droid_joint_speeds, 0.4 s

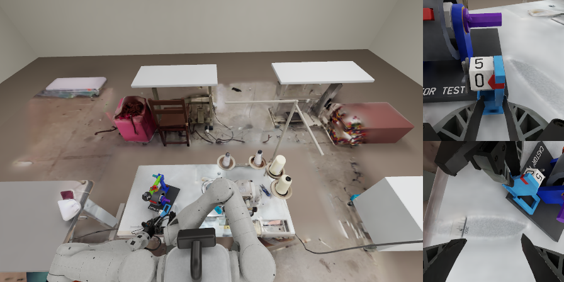R joints 6 -103 -30 -108 109 50 -50, 272 183 99, 46 24 -86, 85 17 50, 62. L joints 7 -9 65 -112 -63 -35 21, 327 277 33, 79 -34 -50, -39 -92 0, 23. Camera -71 -56 1216, 66 -2 -75, -5 -100 -2

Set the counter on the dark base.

[0.00, 0.00, 0.00, 0.00, 0.00, 0.00, 0.00, 0.25, 0.00, -0.04, -0.01, 0.01, -0.03, 0.00, 0.01, 0.88]
